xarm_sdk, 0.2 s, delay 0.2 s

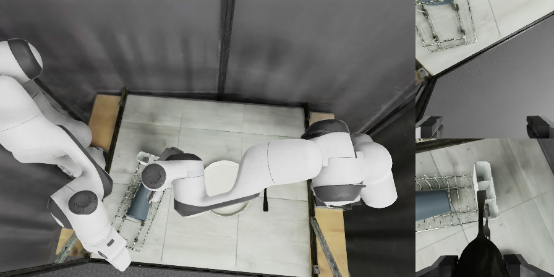R -56 147 242, 24 2 -97, 90 -38 21, 40. L -348 298 291, -50 -2 -87, -40 -88 25, 76. Camera -266 -5 1234, 34 2 -94, 9 -100 2
right.set_servo_cartesian([-55.8, 146.5, 241.6, 167.5, -6.2, 68.2])
right.set_gripper_position(439)
left.set_servo_cartesian([-348.1, 297.7, 291.4, 164.1, 25.5, -31.3])
left.set_gripper_position(833)

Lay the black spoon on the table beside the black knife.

right.set_servo_cartesian([-56.0, 132.6, 244.6, 166.4, -5.5, 67.4])
right.set_gripper_position(0)
left.set_servo_cartesian([-348.2, 297.6, 291.3, 164.1, 25.5, -31.3])
left.set_gripper_position(838)
